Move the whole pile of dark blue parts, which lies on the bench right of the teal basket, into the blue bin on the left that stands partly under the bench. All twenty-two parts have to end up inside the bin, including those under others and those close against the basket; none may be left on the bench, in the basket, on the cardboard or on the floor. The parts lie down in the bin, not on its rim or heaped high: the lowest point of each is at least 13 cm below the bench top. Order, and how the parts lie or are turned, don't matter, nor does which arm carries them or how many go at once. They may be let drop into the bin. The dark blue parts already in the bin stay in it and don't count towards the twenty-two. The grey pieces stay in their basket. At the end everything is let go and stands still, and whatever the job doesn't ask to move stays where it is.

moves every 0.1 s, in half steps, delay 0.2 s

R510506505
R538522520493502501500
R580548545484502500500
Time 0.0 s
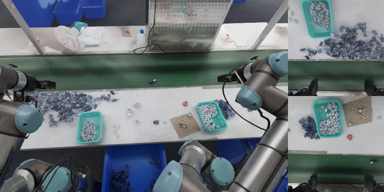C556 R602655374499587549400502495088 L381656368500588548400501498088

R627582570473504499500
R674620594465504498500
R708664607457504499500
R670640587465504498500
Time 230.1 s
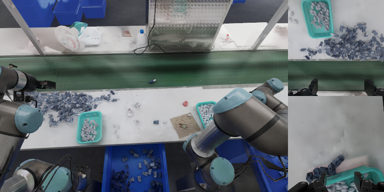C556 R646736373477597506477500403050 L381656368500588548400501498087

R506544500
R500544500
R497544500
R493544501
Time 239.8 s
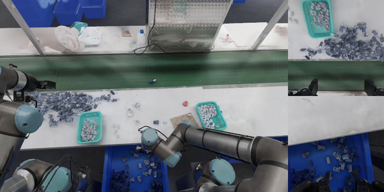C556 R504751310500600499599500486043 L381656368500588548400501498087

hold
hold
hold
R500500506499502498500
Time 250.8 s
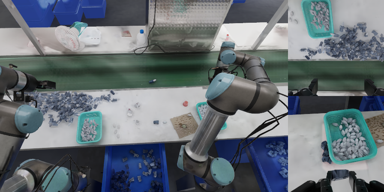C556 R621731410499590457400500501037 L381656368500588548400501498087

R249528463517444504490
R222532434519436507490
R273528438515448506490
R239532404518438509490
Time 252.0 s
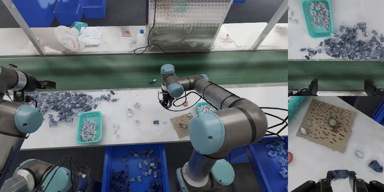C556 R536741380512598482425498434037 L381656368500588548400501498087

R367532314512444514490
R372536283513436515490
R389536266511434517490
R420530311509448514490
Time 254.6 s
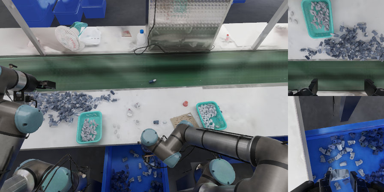C556 R504751310500600500486500401054 L381656368500588548400501498087

hold
hold
hold
R499498508500504500500
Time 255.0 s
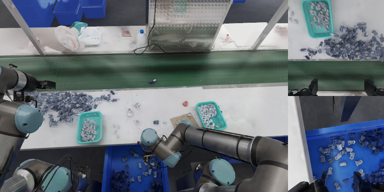C556 R504751310501600500486500401054 L381656368500588548400501498087

R501494533499510498500
R504490570496522495500
R511486616494538492500
R526482664491554489500
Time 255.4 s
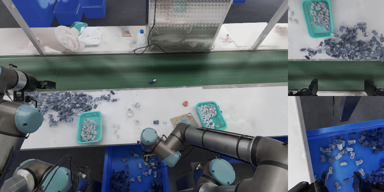C556 R503750312501600500484500401054 L381656368500588548400501498087

R547476711487568488500
R575472751486582486500
R568478704488568489500
R599476726487576488500
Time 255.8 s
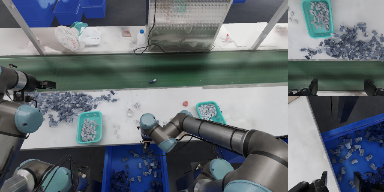C556 R506748333505600496462498408054 L381656368500588548400501498087

R638474742484584487500
R620480695485568489500
R665476717483580489500
R630484657488560492500
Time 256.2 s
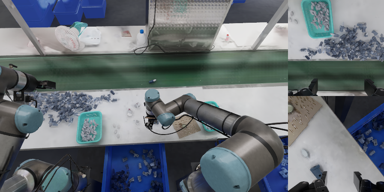C556 R518744361507599488434496425054 L381656368500588548400501498087

R679480681484572490500
R733478693481586490500
R700484656482570491500
R750482660479582491500
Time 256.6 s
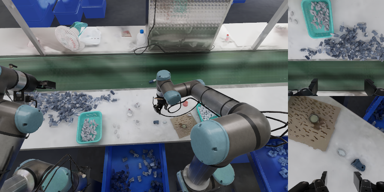C556 R537742383506598480415495447054 L381656368500588548400501498087

R692488610485560494500
R740486611482572494500
R686490578486554496500
R738488577483566496500
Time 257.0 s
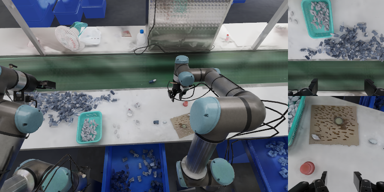C556 R563739400502596472403495475054 L381656368500588548400501498087

R778486566481574495500
R733490550483562496500
R761490534482568497500
R767490516480568498500
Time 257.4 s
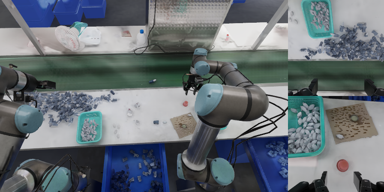C556 R592737410495594466400496503054 L381656368500588548400501498087

R711494505486554499500
R715494491484554500500
R699496481486550499500
R681496476487546500500
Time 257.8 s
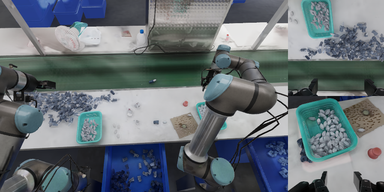C556 R620736412487591462404498528054 L381656368500588548400501498087

R645498477490536501500
R600500482493524501500
R558502488496514501500
R530504493497508500500
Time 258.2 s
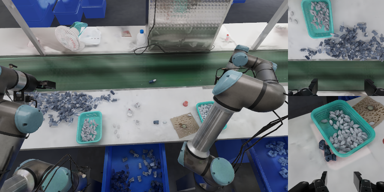C556 R640735410480590460410500544054 L381656368500588548400501498087

R515504496
R507504496
R504504499
R503504497
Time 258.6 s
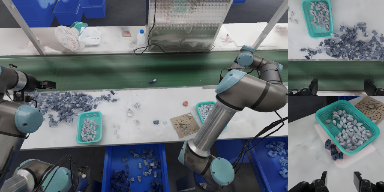C556 R643735409479589460412500547054 L381656368500588548400501498087

hold
hold
hold
hold
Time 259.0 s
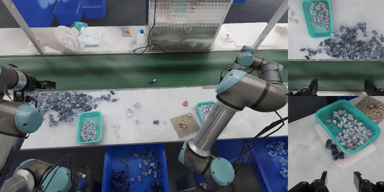C556 R644735409479589460412500547054 L381656368500588548400501498087

hold
R494508492
R490514485
R488520479
R485522476
R487524475
R487526475
R488528476
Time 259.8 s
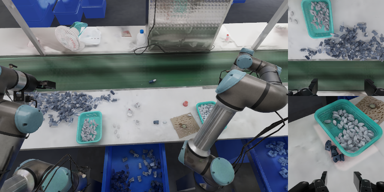C556 R642738406478589460412500547054 L381656368500588548400501498087

R488530476
R489532478
R489534481
R490536482
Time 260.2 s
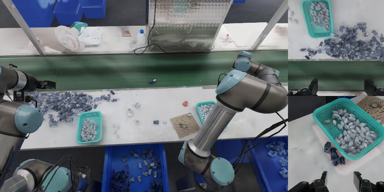C556 R641742403478589460412500547054 L381656368500588548400501498087

R490536482
R490536482
R490536482
R490536482
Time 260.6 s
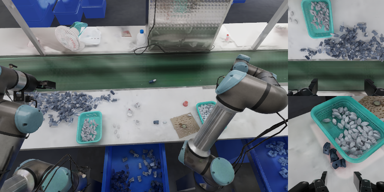C556 R639747401478589460412500547054 L381656368500588548400501498087

R491536484
R491536484
R491538484
R490540482
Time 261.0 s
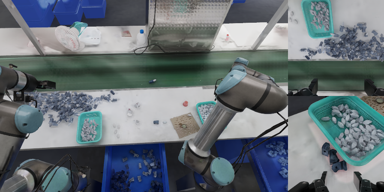C556 R638752399479589460412500547054 L381656368500588548400501498087

R492540481
R491534484
R494528487
R495518491500500500460
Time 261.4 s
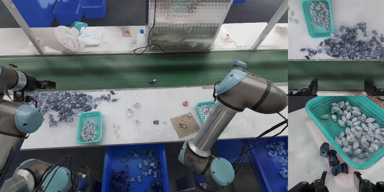C556 R637756397479589460412500547054 L381656368500588548400501498087

R498512494500500500460
R499506498500500500460
hold
R500500500500500500462
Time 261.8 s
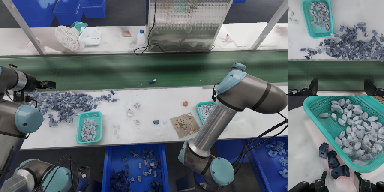C556 R636759396479589460412500547039 L381656368500588548400501498087

R500500500500500500464
R500500500500500500464
R500500500500500500464
hold
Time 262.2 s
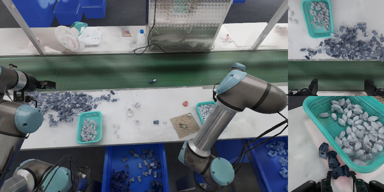C556 R636758396479589460412500547037 L381656368500588548400501498087

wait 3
R511458519
R521416537
R526372546
R527340551
R519364539
R512372527
R506380516
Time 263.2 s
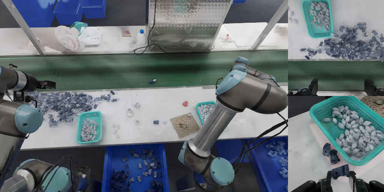C556 R640744401478589459412500548037 L381656368500588548400501498087

R502410509
R500434506
R498460504
R498476504
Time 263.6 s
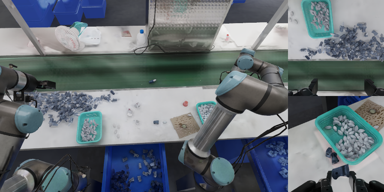C556 R641732402478589459412500548037 L381656368500588548400501498087

R497486503
R497490503
R498492501
R498496501
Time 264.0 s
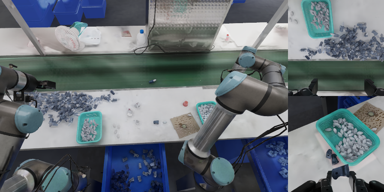C556 R641730402478589460412500548037 L381656368500588548400501498087

hold
hold
hold
hold
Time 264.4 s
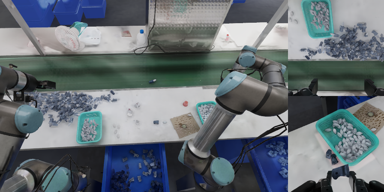C556 R640729403479589460412500547037 L381656368500588548400501498087

R491502502500496500490
R462506508503490500490
R419510516506478500490
R363516521508464501490
R307522522514448501490
R250528514517434501490
R292524508514444501490
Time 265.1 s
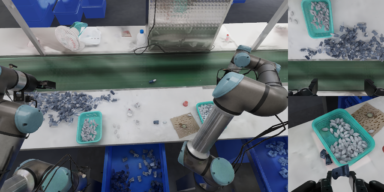C556 R629730405483590460408499538037 L381656368500588548400501498087

R258528489517436501490
R225532465519426505490
R274526465515438503490
R239532435519426505490
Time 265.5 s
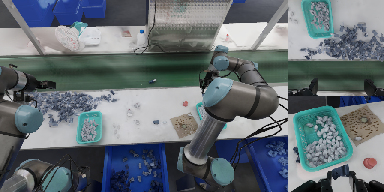C556 R601734406492593464401497513037 L381656368500588548400501498087

R306524444514444504490
R268530411518430506490
R239536370519418507490
R284530386516432507490
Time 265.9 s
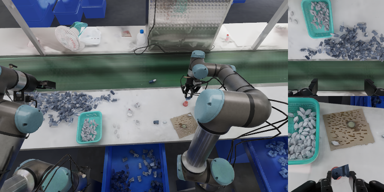C556 R573737400500595470401495485037 L381656368500588548400501498087

R264536344518418509490
R330526376514440507490
R312532336515426508490
R307536296517416511490
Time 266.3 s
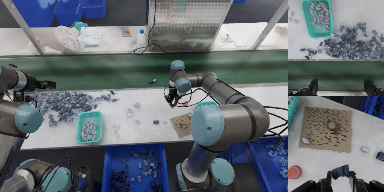C556 R544741385505597478411495454037 L381656368500588548400501498087

R344530328513430510490
R347534294515422511490
R360536272516418513490
R397530315512434511490
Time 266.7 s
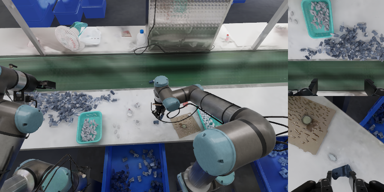C556 R523744364507599486429495429037 L381656368500588548400501498087

R407530296512430511490
R425530294512430511490
R439532288510430512490
R455530297510432512490
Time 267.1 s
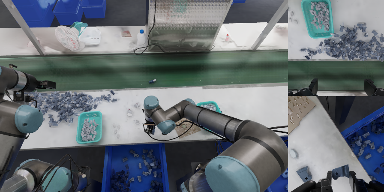C556 R509748340505600494454497411037 L381656368500588548400501498087

R471526326509442511490
R484520369506456508490
R493514414504472505490
R497508450503484503490
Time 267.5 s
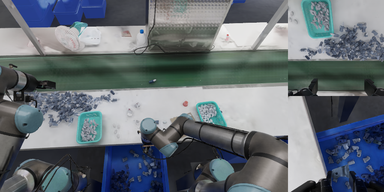C556 R504751317501600499479499402037 L381656368500588548400501498087

R499504474501492502490
R500502487
R502502493
R502502496
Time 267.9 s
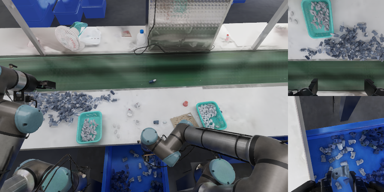C556 R503752311500600500485500401037 L381656368500588548400501498087

hold
hold
hold
hold
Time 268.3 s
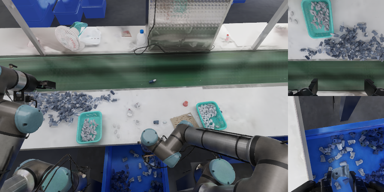C556 R503752310500600500486500401037 L381656368500588548400501498087

hold
R500494503500500500537
R500490503500500500537
R500490503500500500537
R500490503500500500537
R500494503500500500529
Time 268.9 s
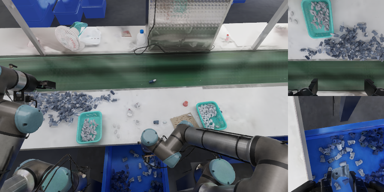C556 R504752310500600500486500401044 L381656368500588548400501498087

R498496501500500500513
hold
hold
hold
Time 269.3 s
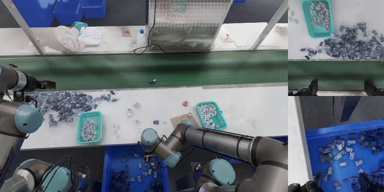C556 R504751310500600500486500401073 L381656368500588548400501498087

R500498506
R502498514
R503498529496498498500
R509498548495496497500
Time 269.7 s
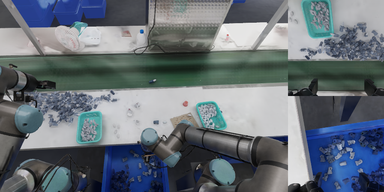C556 R503751311500600500486500401073 L381656368500588548400501498087

R514496569492494496500
R522496591489492496500
R529494612485492497500
R540492631483490499500
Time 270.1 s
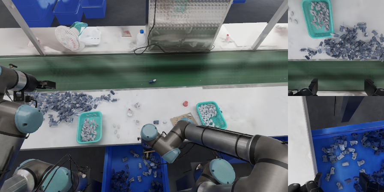C556 R504750317501600498488498401073 L381656368500588548400501498087

R553492646480488498500
R569490662477488501500
R585488672475486505500
R605488681475486508500
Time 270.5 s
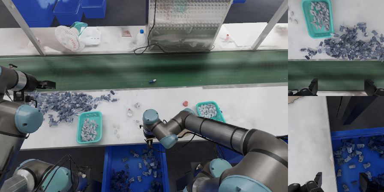C556 R509749333502600491492491401073 L381656368500588548400501498087

R625486685475486513500
R646484686473486518500
R667484683474486522500
R688482676476486528500
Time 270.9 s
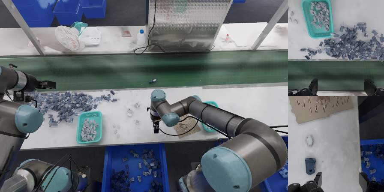C556 R522747355500598481498481402073 L381656368500588548400501498087

R651486632482490523500
R665486625485490526500
R682484616486490530500
R710482616488490536500
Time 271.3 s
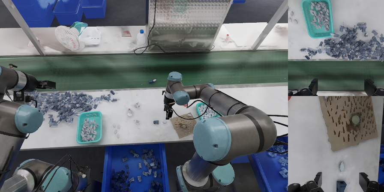C556 R541745374491595471506472404073 L381656368500588548400501498087

R736480610492490541500
R690486580494494534500
R700486567497494534500
R710484553501496536500
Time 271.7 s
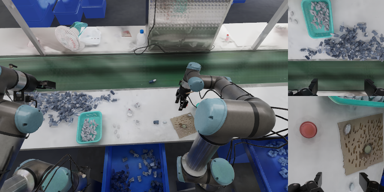C556 R566742388479592466514469406073 L381656368500588548400501498087

R730482544505496540500
R747480532509496542500
R753480517513498544500
R750480501518498543500
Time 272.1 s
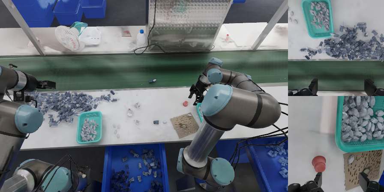C556 R591740395466588466520472406073 L381656368500588548400501498087

R740482486519500541500
R724482474521502537500
R706484465521502534500
R684486460522502529500
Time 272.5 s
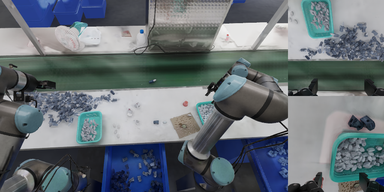C556 R620737395451583472525483405073 L381656368500588548400501498087

R658488458521502524500
R633490459518502521500
R604494465516502516500
R575496474510502512500
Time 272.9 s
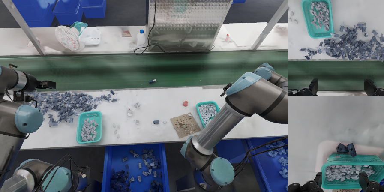C556 R642735391442579480525494403073 L381656368500588548400501498087

R547500481506502508500
R528502490
R513502494
R506504498
